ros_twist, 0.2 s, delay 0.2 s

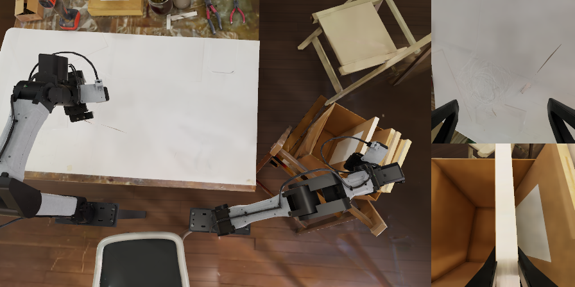R 259 -727 -3, 62 -24 -75, -42 -91 -5, 16. L 361 218 185, 36 -1 -93, -91 -24 -34, 98. Camera 20 -223 1039, 24 2 -97, 6 -100 -1

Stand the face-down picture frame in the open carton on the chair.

right_twist: {linear: {x: -0.006, y: -0.017, z: 0.001}, angular: {x: 0.03, y: -0.02, z: 0.00}}
right_gripper: {position: 0.000}
left_twist: {linear: {x: 0.000, y: 0.000, z: 0.000}, angular: {x: 0.00, y: 0.00, z: 0.00}}
left_gripper: {position: 0.098}
